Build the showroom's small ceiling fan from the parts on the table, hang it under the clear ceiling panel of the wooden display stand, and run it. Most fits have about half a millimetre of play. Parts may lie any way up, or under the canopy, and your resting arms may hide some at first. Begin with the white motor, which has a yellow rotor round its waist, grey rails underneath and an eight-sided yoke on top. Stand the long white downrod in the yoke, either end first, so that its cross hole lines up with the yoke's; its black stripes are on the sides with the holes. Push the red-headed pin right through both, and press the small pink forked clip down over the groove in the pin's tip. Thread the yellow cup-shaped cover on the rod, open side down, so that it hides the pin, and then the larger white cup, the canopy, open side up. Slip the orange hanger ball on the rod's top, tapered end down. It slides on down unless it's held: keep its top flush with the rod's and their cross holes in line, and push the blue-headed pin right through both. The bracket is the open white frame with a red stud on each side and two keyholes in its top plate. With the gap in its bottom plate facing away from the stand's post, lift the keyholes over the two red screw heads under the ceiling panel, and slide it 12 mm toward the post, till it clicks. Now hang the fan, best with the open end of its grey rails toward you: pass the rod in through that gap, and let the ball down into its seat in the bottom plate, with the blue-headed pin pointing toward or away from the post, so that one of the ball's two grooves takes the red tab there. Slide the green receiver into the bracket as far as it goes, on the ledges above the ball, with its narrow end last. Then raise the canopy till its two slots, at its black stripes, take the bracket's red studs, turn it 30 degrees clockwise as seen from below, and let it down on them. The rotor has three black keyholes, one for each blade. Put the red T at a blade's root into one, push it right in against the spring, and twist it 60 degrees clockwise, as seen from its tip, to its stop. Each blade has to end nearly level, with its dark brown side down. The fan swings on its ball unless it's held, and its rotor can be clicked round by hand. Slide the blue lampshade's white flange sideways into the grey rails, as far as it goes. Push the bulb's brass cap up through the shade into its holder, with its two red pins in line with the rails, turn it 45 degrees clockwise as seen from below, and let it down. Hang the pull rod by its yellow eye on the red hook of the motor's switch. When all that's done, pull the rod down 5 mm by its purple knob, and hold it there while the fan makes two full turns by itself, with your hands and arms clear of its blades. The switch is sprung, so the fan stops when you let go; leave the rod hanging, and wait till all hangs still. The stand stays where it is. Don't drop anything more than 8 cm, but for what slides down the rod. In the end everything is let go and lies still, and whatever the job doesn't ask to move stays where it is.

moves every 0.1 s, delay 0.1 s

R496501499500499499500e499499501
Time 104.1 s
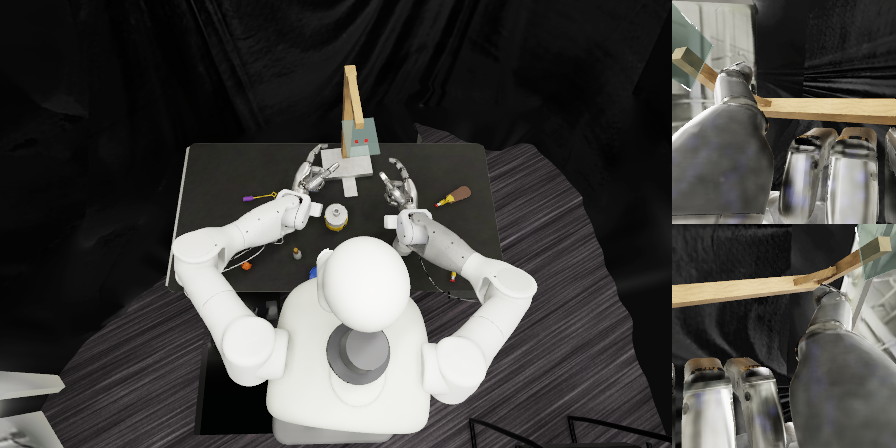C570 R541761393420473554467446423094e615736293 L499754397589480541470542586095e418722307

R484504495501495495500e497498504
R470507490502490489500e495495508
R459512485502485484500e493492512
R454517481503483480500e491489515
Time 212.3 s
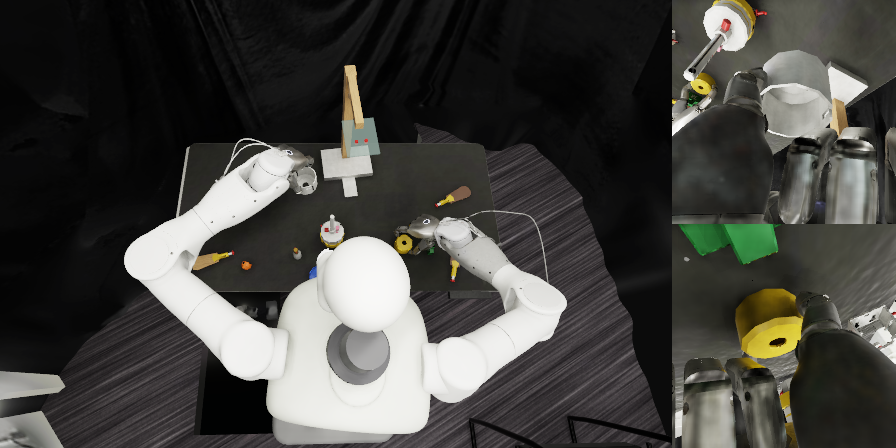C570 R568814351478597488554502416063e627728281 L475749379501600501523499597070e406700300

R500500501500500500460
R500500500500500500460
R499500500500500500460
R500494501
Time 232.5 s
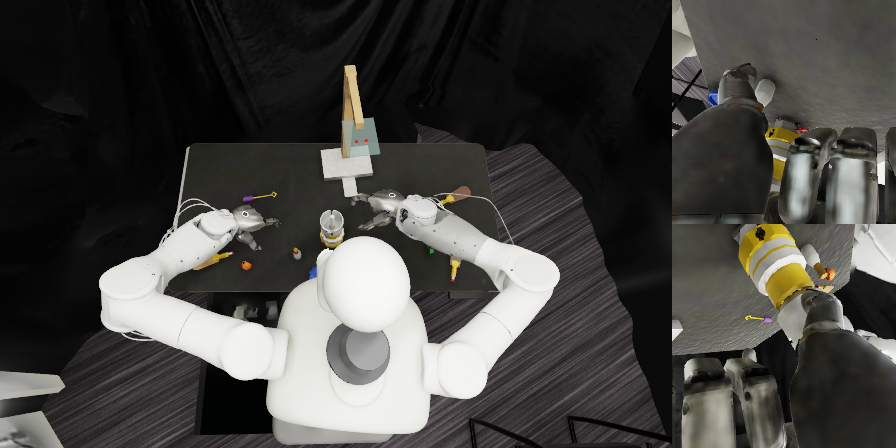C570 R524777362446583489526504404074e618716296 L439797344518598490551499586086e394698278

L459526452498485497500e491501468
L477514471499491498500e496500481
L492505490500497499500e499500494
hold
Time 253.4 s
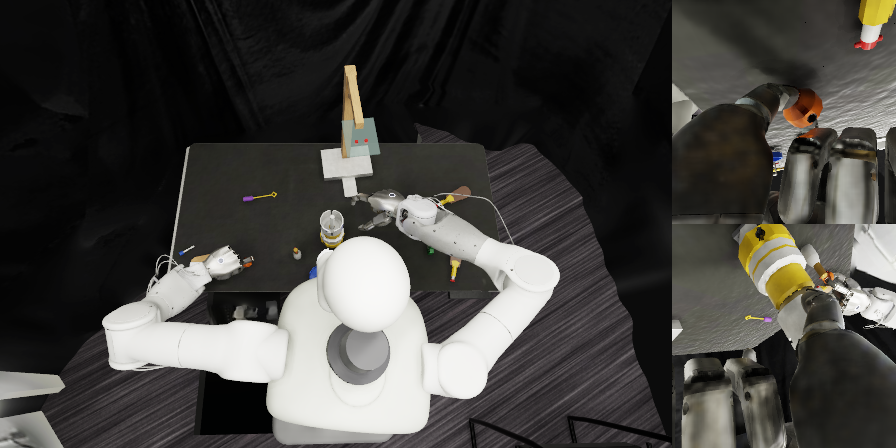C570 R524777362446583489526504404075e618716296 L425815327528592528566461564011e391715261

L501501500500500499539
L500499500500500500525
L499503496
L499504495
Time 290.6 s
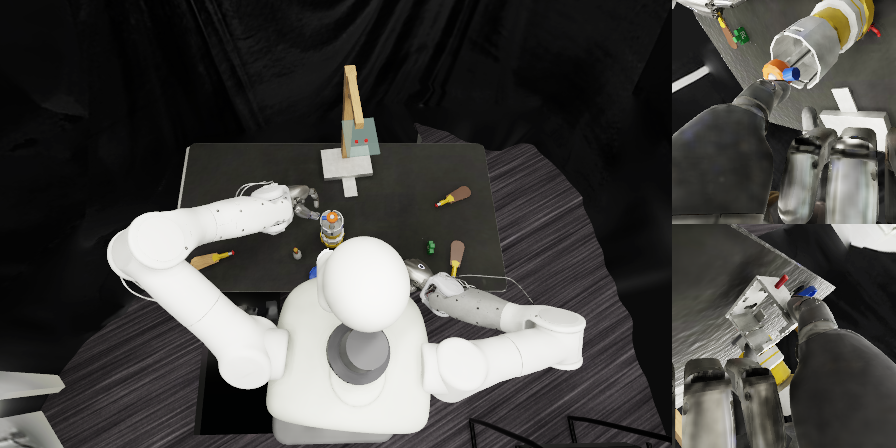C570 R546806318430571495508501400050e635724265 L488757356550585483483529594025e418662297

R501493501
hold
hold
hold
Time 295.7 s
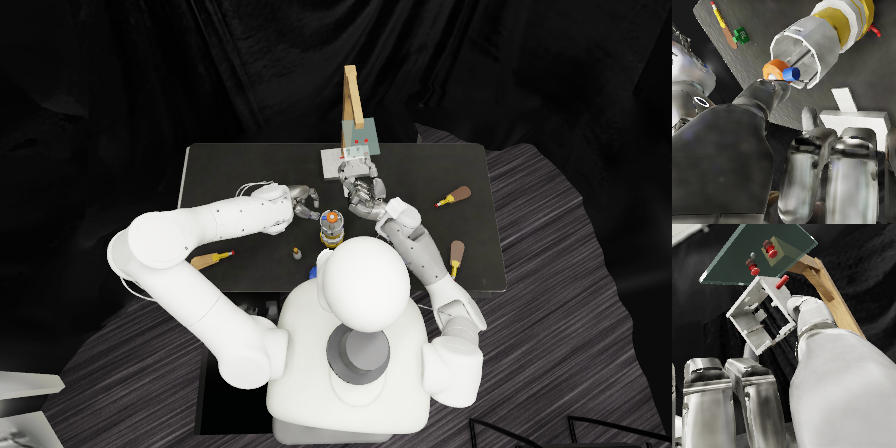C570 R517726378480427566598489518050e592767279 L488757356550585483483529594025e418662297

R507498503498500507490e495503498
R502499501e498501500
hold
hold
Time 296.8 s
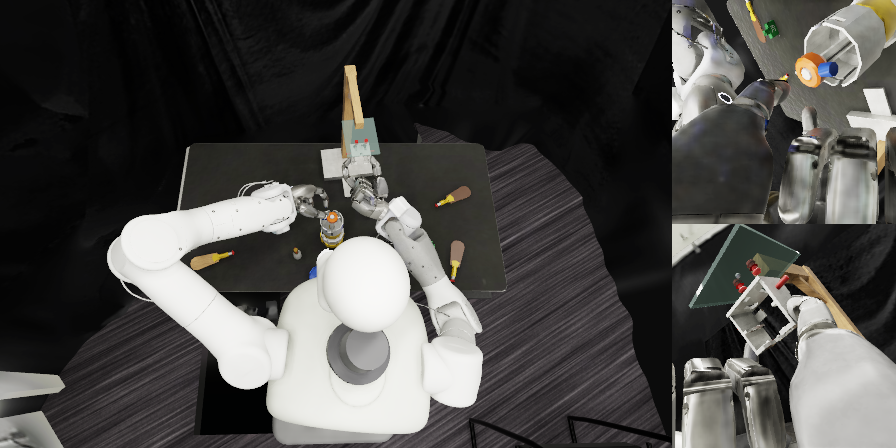C570 R520724379487428568598499518050e590769278 L497752355565573479493533594025e413669296

L516458506500499469500e471538488
L501453511502497470500e472537482
L485452515504495472500e474533476
L473455516505494476500e478528474
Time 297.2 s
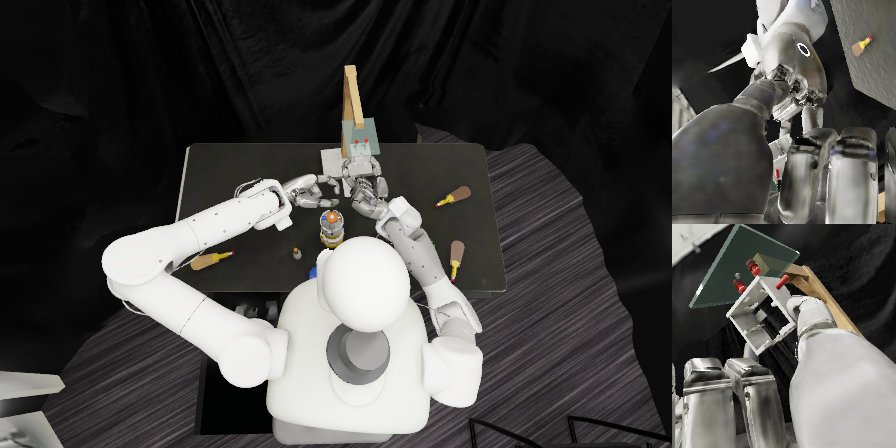C570 R520724379487428568598499518050e590769278 L501733358591537482507529595025e402684290

L468463514505494481500e482521475
L472473510505495487500e488513479
L482485505503496493500e493507487
L493495502500498497500e497502495
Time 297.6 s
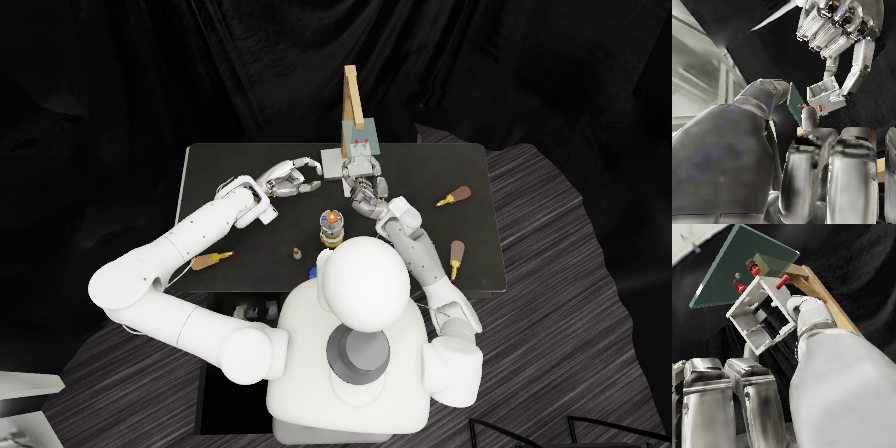C570 R520724379487428568598499518050e590769278 L490718363599515492505520598025e395692281

hold
hold
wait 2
L502499501501501500500e501500502
L505495504502502498500e503501507
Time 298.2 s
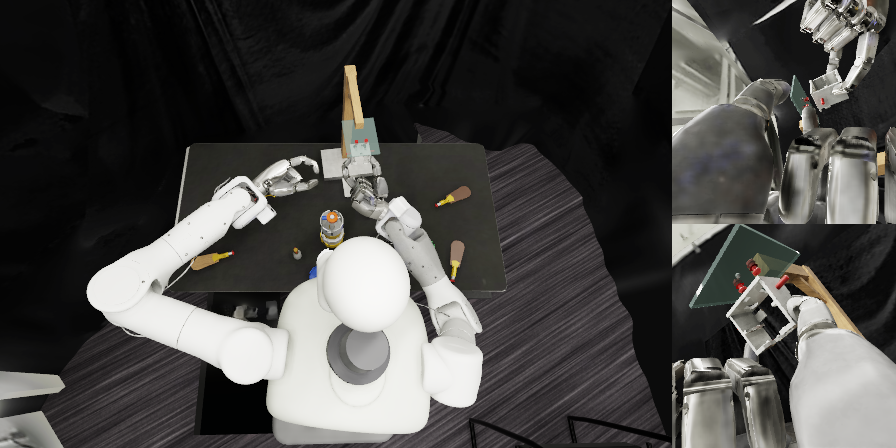C570 R520724379487428568598499518050e590769278 L489717363599513493505519598025e395693281

L511490509502503496500e506504514
L516485512502504493500e509507520
L520482514502504490500e512511524
L522479516502504487500e515516526
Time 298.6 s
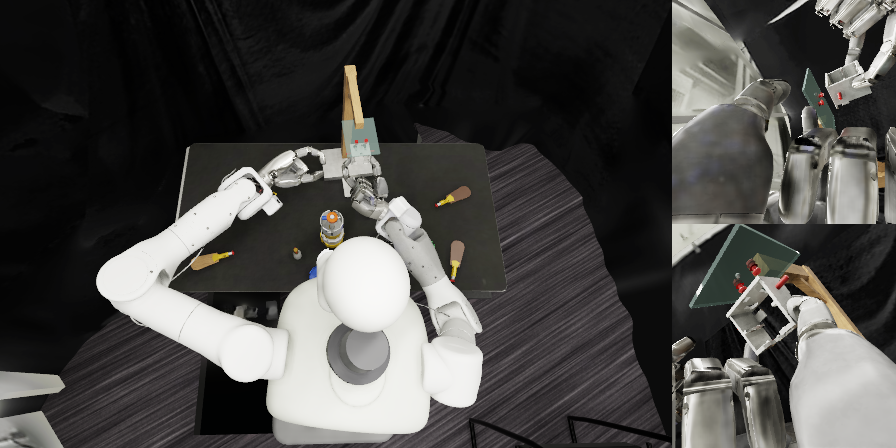C570 R520724379487428568598499518050e590769278 L494711368599505488511515598025e398695287

L521476517502505483500e517522527
L517475519501504481500e519528525
L511477520500502479500e519532521
L503480521499500478500e519534516
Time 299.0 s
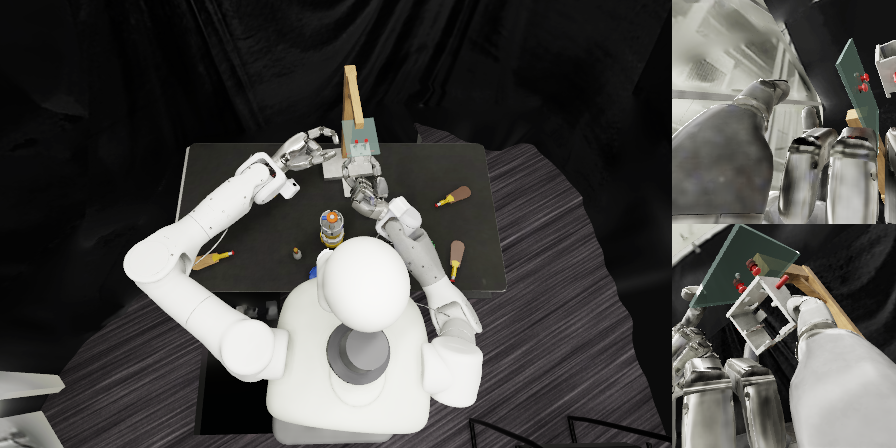C570 R520724379487428568598499518050e590769278 L501700377596479483519507598025e405705298

L495485522498498478500e518534512
L489490521497497480500e517532507
L486495518497497483500e514527504
L486500514498497487500e511521502
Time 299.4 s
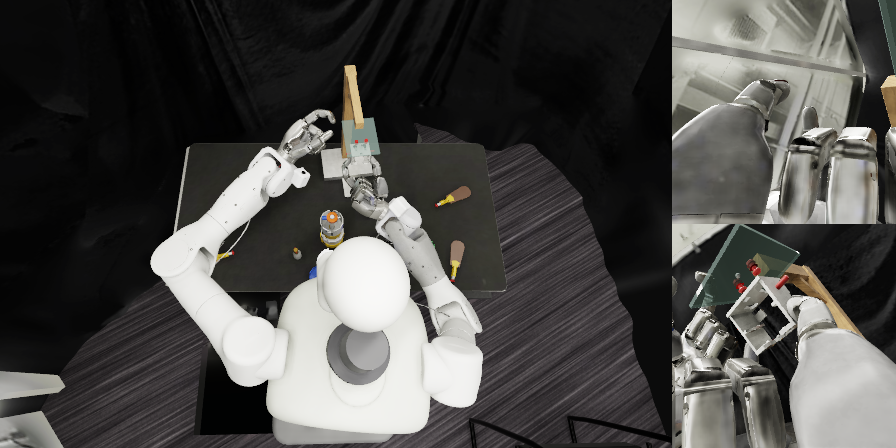C570 R520724379487428568598499518050e590769278 L498693386585449486517502598025e412719303

L491501508499498493500e506513500
L497501503e502504500
hold
hold
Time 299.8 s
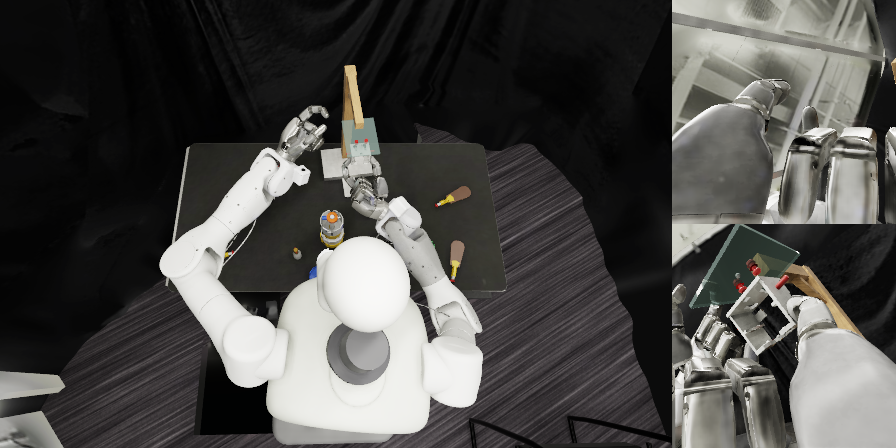C570 R520724379487428568598499518050e590769278 L494694389580442489515502599025e414724303

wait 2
R500497500
R501494499
R501493499
R501493500
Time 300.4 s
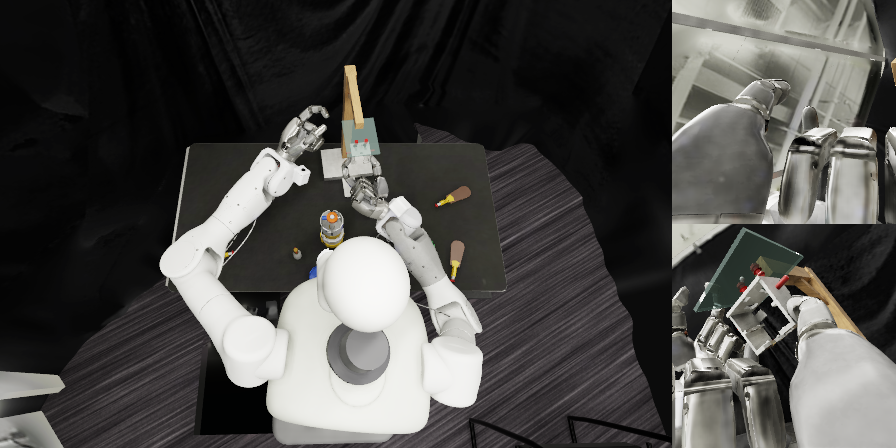C570 R520723379487428568598499518050e590769278 L494694389580442489515502599025e414724303

R501495500
R501497500e506496503
R501497500e507495503
R501497500
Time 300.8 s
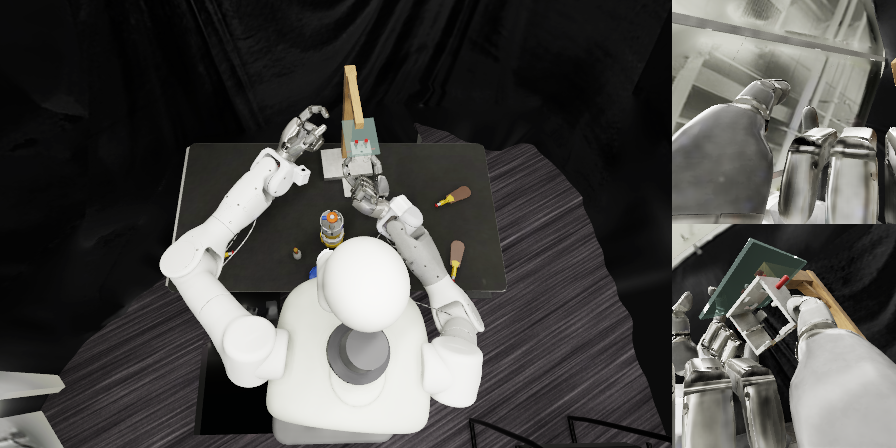C570 R520721379487428568598499518050e591768279 L494694389580442489515502599025e414724303

R500498500
R500497501
R500497501
R500497500
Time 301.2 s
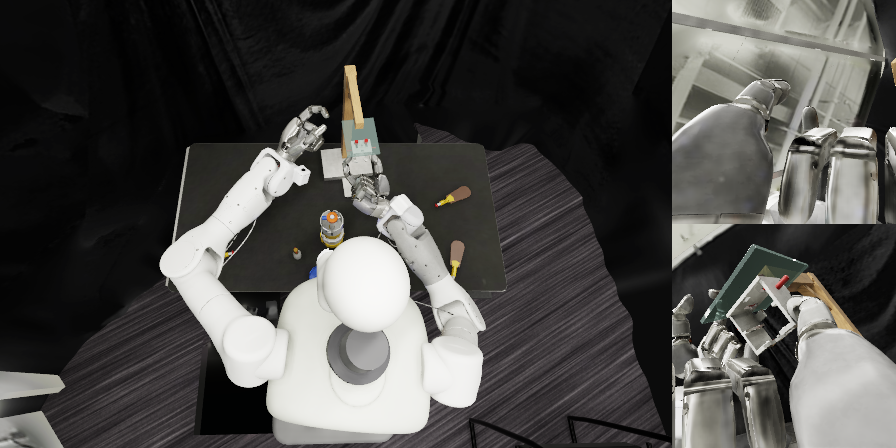C570 R520720379487428568598499518050e592767280 L494694389580442489515502599025e414724303

R500497500
R500497500e506496503
Re506496502
hold
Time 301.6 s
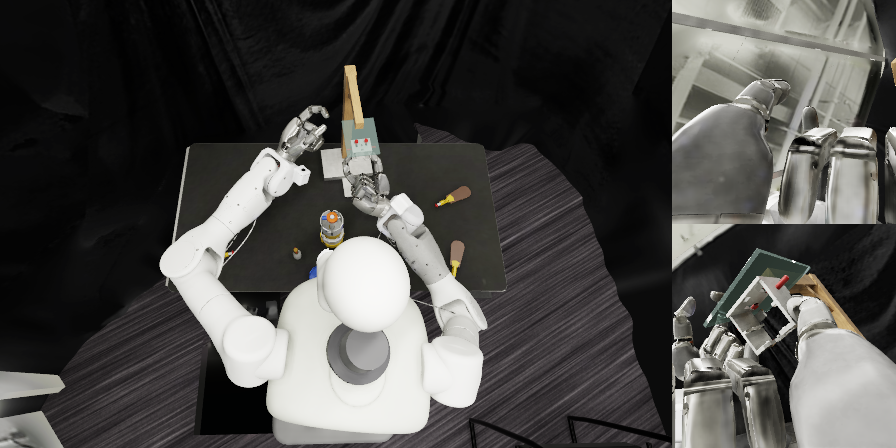C570 R520719379487428568598499518050e593766280 L494694389580442489515502599025e414724303

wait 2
R500500501
R500500503
R500500503
R499500503
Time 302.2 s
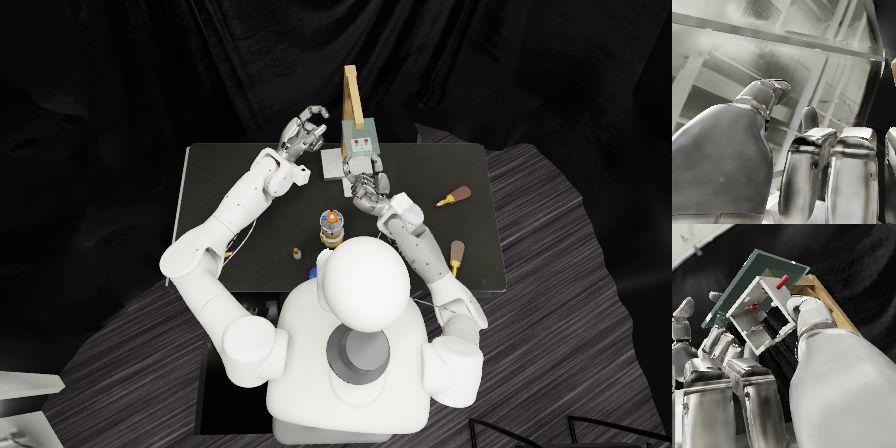C570 R520719380487428568598499518050e593766281 L494694389580442489515502599025e414724303

R499500503
R500500503
R499500503
R499500503
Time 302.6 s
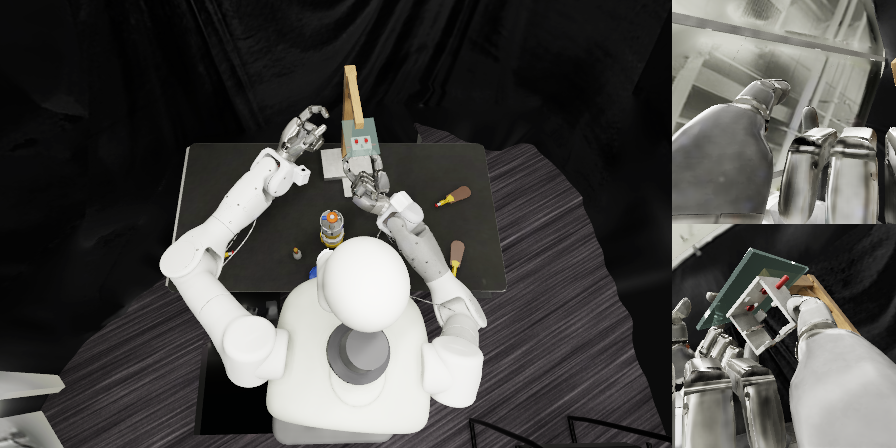C570 R520719381487428568598499518050e593765282 L494694389580442489515502599025e414724303

R499500503e504495505
R499500503e504495505
R500500502
hold
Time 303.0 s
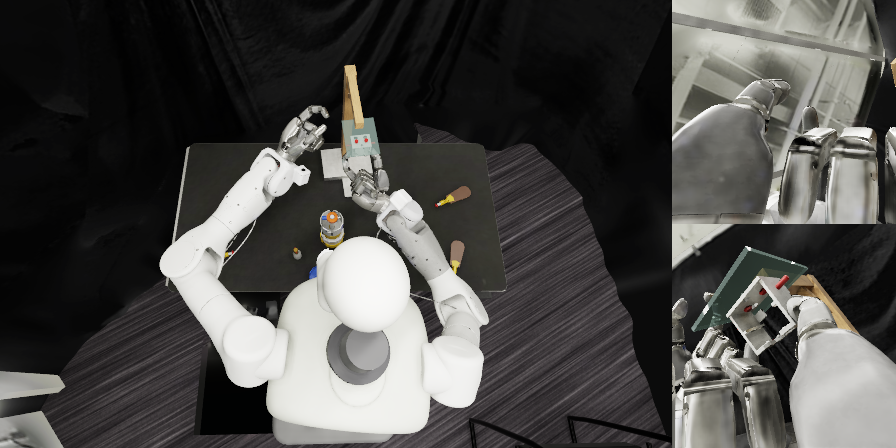C570 R520719382487428568598499518050e593764283 L494694389580442489515502599025e414724303

hold
hold
R500501501500500500521
R500501501500500500521
R500500500500501500518
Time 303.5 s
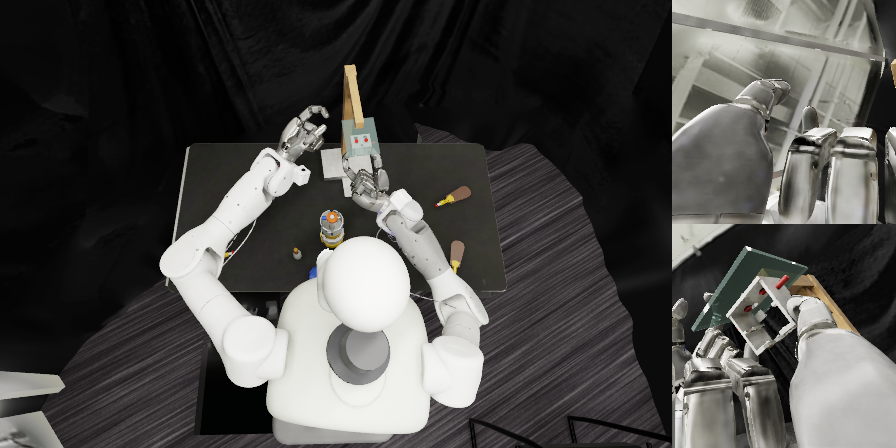C570 R520719382487428568598499518056e593764284 L494694389580442489515502599025e414724303

hold
hold
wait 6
R500505491e503503493
R500514474e509508478
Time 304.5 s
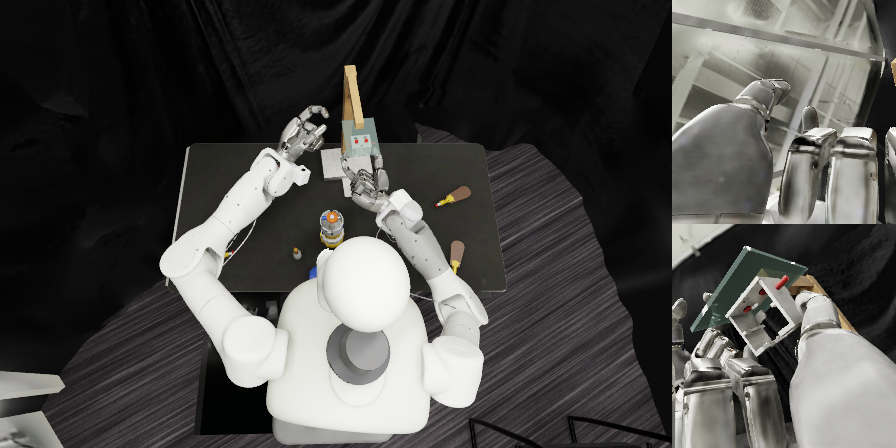C570 R520719382488428568599499517065e593765283 L494694389580442489515502599025e414724303

R500516471e510509476
R501508487e505504488
R501501498
hold
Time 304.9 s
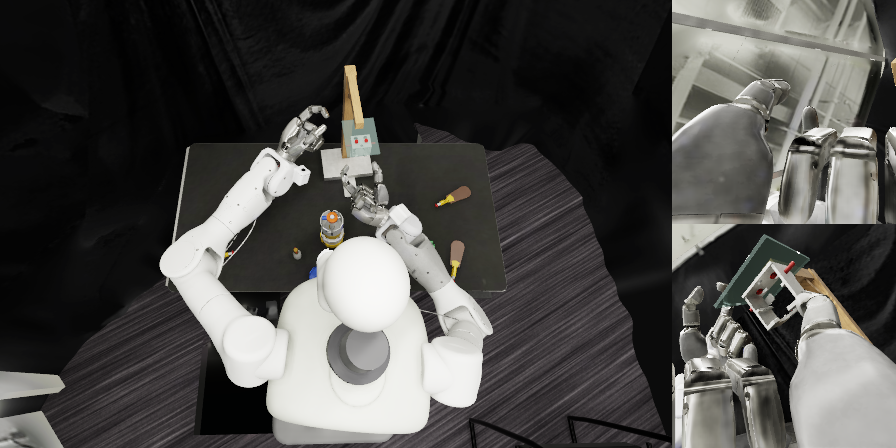C570 R520723373488428568599499517065e596767276 L494694389580442489515502599025e414724303

hold
hold
L500501500500500500540
L500502500500500500540
L500501500500500500540
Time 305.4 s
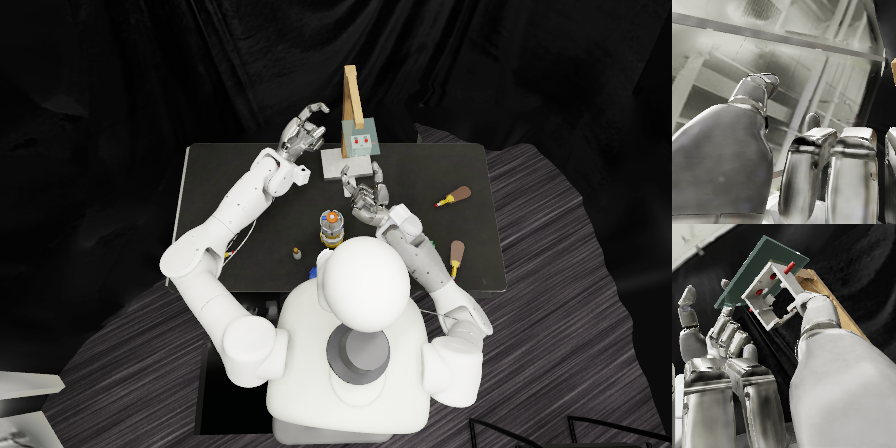C570 R520723373488428568599499517065e596767276 L494694389580441489515502599054e414724303

L500501500500500500531
L501501500500500500516e501505498
hold
hold
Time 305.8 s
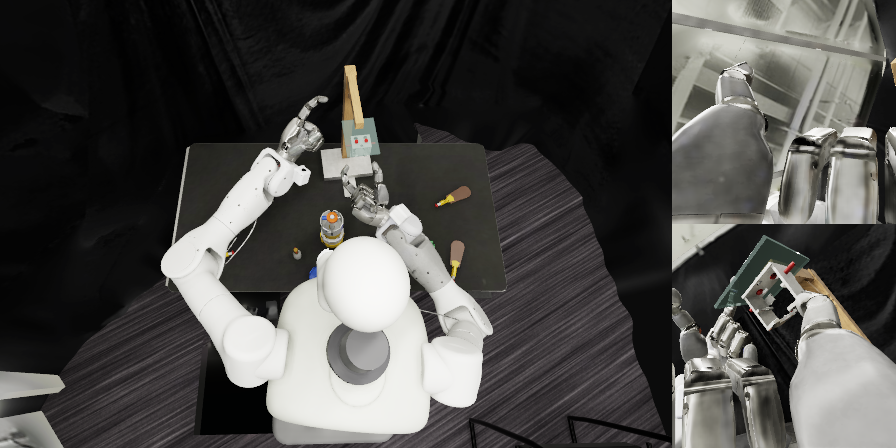C570 R520723373488428568599499517065e596767276 L494694389580441489515502599092e415725303

hold
hold
hold
L500506500500499503500e498500498
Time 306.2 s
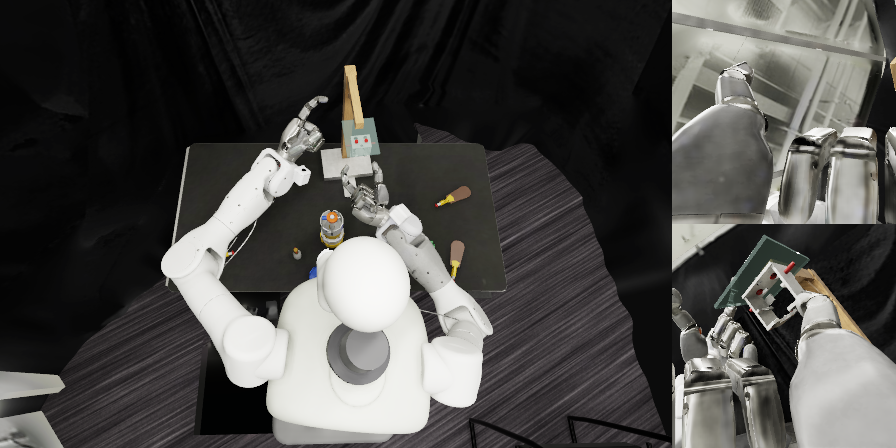C570 R520723373488428568599499517065e596767276 L495694389580441489515502599092e415725303

L501523499501498509500e495499496
L500545498503496517500e492497494
L496564495504496523500e489496491
L489579491505497528500e486495488
